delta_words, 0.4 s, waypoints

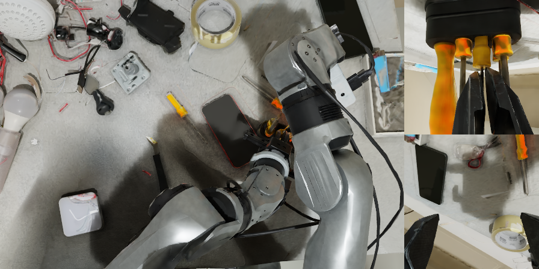R 170 659 246, 18 94 30, -83 30 -47, 74. L 143 750 136, 32 69 65, -89 -1 46, 3. Camera 832, 0 98 18, 100 0 0

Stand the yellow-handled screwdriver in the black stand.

R right 0 tipaway 0 open 1 L right 6 up 2 away 8 tipaway 1 tipright 1 close 3
